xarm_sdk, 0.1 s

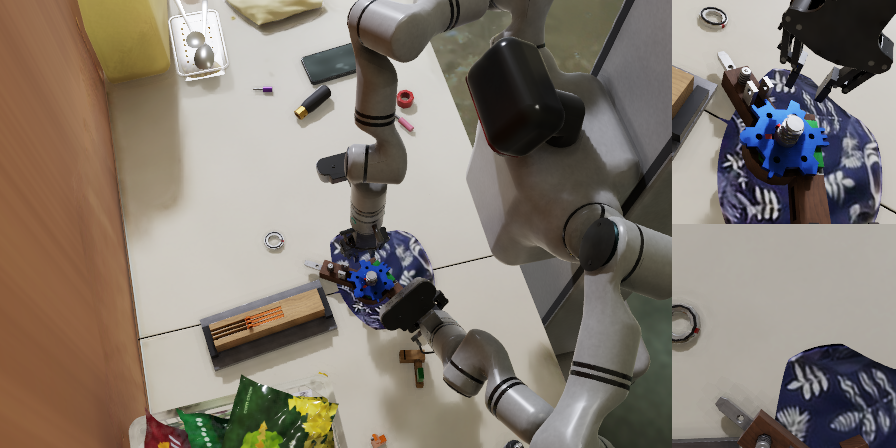R 261 -34 84, 0 0 -100, -99 -12 0, 26. L 188 83 81, 0 -62 -79, -86 -40 31, 37. Camera 436 542 1385, -9 -44 -89, -98 21 0
right.set_servo_cartesian([261.4, -33.8, 84.2, -179.9, -0.3, -83.3])
right.set_gripper_position(350)
left.set_servo_cartesian([187.6, 82.8, 81.2, 158.5, -32.1, -53.4])
left.set_gripper_position(495)

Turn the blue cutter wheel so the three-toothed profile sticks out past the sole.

right.set_servo_cartesian([256.9, -33.1, 76.6, -179.9, -0.3, -85.3])
left.set_servo_cartesian([187.5, 82.9, 81.1, 158.5, -32.1, -53.4])
left.set_gripper_position(514)
